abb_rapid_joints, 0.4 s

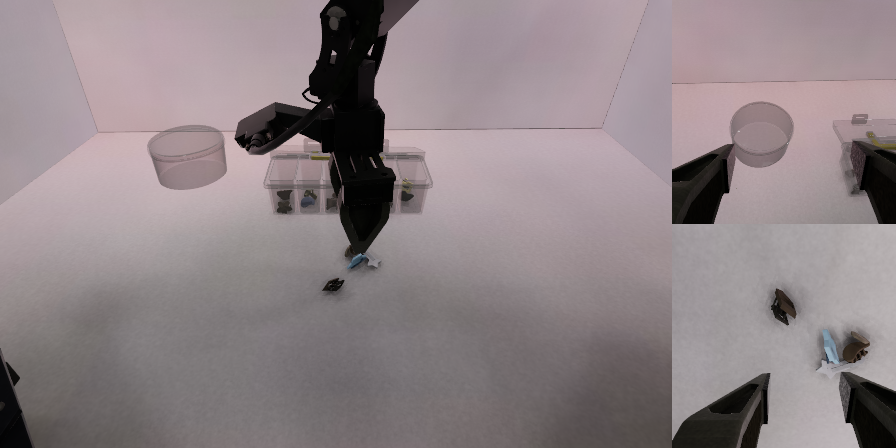R joints 48 22 20 -2 48 -47, 250 -6 81, -1 -1 -100, 99 14 -1, 39. L joints -5 -55 61 -5 19 0, 270 268 335, 90 -12 -42, -9 -99 10, 69. Camera -101 11 337, 81 1 -59, 1 -100 -1
T_ROB_R: MoveAbsJ [47.8,22.5,20.3,-1.9,48.0,-46.8], vmax, fine, tool0;
T_ROB_R: g_MoveTo 39.2;
T_ROB_L: MoveAbsJ [-5.0,-55.2,60.6,-5.0,19.2,-0.2], vmax, fine, tool0;
T_ROB_L: g_MoveTo 68.8;

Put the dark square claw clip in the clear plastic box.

T_ROB_R: MoveAbsJ [50.1,21.3,21.2,-2.0,47.6,-44.9], vmax, fine, tool0;
T_ROB_R: g_MoveTo 39.5;
